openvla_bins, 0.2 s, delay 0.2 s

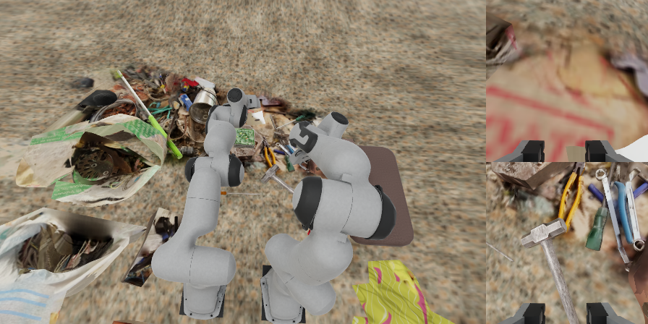R 266 -7 1179, -26 52 81, 84 -29 46, 28. L 1 -294 1502, 13 3 99, 99 -11 -13, 28. Camera 1224, 1 -48 -88

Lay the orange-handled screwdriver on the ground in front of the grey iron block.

128 128 128 128 128 128 91 128 137 96 109 120 119 91
